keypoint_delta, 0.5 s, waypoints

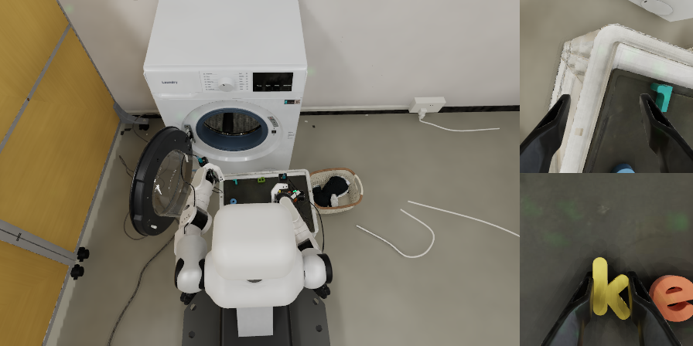R 99 1133 495, -6 81 58, 100 0 9, 19. L -169 1086 537, 13 89 45, 89 -30 34, 40. Camera 1608, 1 89 46, 100 -1 0

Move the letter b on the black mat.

R500499500484499500514499502 L500500500503500502495502499
